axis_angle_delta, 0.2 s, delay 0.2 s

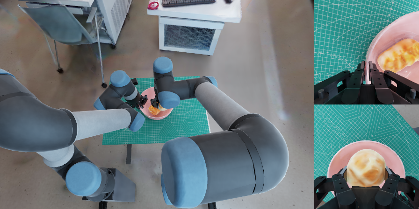R 384 -51 147, 0 0 -100, -70 71 0, 63. L 392 70 83, 5 -21 -98, 25 -94 22, 7. Camera -84 -38 973, 48 1 -88, 0 -100 -2

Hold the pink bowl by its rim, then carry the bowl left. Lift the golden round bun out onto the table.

right position: 0.1 0.0 0.4; rotation: 0.16 -0.99 -0.02 0.4; gripper: 2.3
left position: 0.0 0.0 0.0; gripper: 0.0
